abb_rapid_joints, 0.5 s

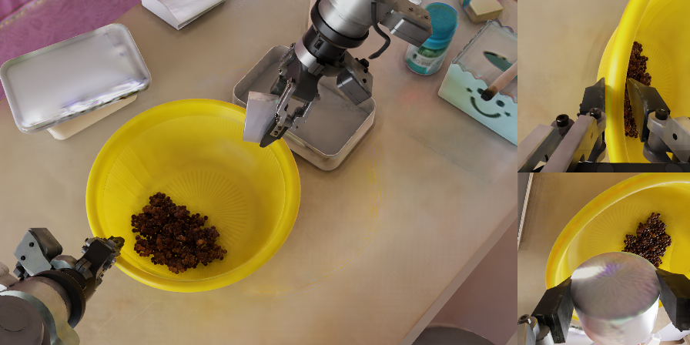R joints -7 31 -51 104 -95 46 -5, 437 -122 166, 19 43 -88, -62 75 23, 64. L joints 16 -38 52 -89 -114 21 -12, 481 124 88, 34 -54 -77, -1 -82 57, 20. Camera 139 200 853, 33 -34 -88, -72 -70 0
T_ROB_R: MoveAbsJ [-6.6,30.7,-50.5,103.9,-94.9,46.3,-5.3], vmax, fine, tool0;
T_ROB_R: g_MoveTo 64.2;
T_ROB_L: MoveAbsJ [15.9,-38.2,52.0,-88.9,-114.0,21.0,-12.4], vmax, fine, tool0;
T_ROB_L: g_MoveTo 20.1;

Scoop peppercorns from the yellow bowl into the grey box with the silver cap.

T_ROB_R: MoveAbsJ [15.1,38.8,-71.3,98.2,-112.7,45.8,15.3], vmax, fine, tool0;
T_ROB_R: g_MoveTo 23.2;
T_ROB_L: MoveAbsJ [15.7,-38.2,52.3,-88.9,-114.1,20.9,-12.4], vmax, fine, tool0;
T_ROB_L: g_MoveTo 0.0;
